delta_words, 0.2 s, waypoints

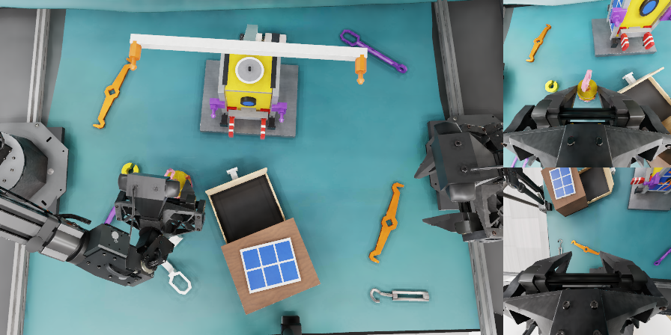R 264 564 69, -40 90 -14, -3 14 99, 63. L -146 721 113, 10 67 73, 99 0 -13, 43. Camera 778, 0 98 20, 100 0 0

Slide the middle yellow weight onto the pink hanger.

L left 2 down 14 away 1 tipaway 1 ccw 1 tipleft 1 close 12
